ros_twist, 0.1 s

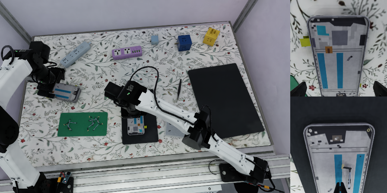R 271 33 34, 0 0 -100, 0 -100 0, 2. L 417 375 57, 0 0 -100, 96 -29 0, 92. Camera 62 1 790, 36 -2 -93, -8 -100 0

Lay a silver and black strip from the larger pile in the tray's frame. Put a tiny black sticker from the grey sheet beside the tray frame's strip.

right_twist: {linear: {x: 0.001, y: 0.003, z: 0.000}, angular: {x: 0.00, y: 0.00, z: 0.00}}
right_gripper: {position: 0.001}
left_twist: {linear: {x: 0.001, y: 0.001, z: 0.004}, angular: {x: 0.00, y: 0.00, z: 0.00}}
left_gripper: {position: 0.094}
